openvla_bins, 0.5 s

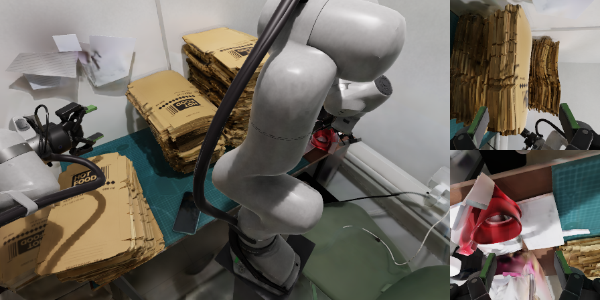R 390 -84 1003, -16 29 94, -93 27 -24, 78. L -388 -90 748, 47 -48 75, 10 -81 -58, 91. Camera 795, 0 -69 -72

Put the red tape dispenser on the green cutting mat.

128 128 128 129 128 128 220 128 128 128 128 128 128 254
